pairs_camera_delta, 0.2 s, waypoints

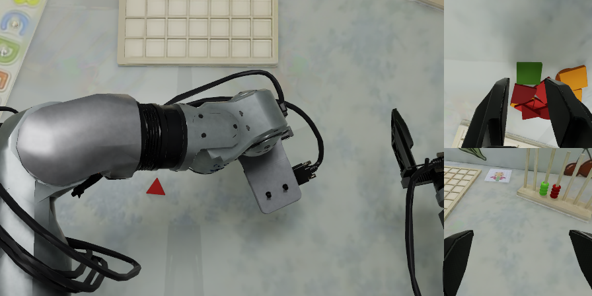R 244 -41 585, -16 -89 43, 99 -17 3, 82. L 31 -7 659, 0 12 99, -91 40 -4, 30. Camera 686, 0 -13 -99

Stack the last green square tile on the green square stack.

R: position x=+0 y=+0 z=+0 rotation rx=+0.0 ry=+0.0 rz=+0.1 | L: position x=-2 y=+0 z=+10 rotation rx=+0.0 ry=+0.0 rz=+0.1 grip=-1
